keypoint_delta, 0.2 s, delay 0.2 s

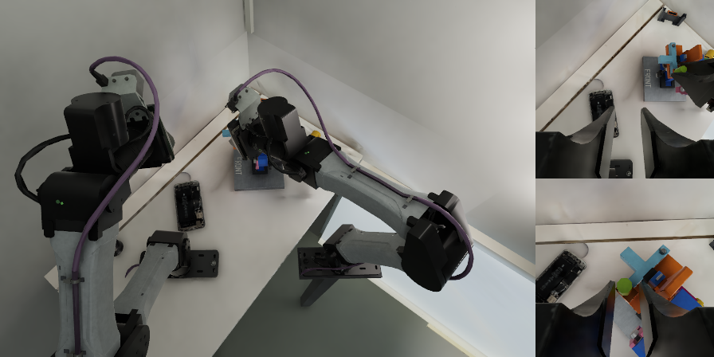R -68 634 445, -70 40 59, 65 0 76, 25. L -198 512 352, 7 51 86, 99 -17 2, 26. Camera 837, 1 88 47, 100 -1 0

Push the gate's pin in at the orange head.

R504494498494497494499498501 L504499515498505497506503497
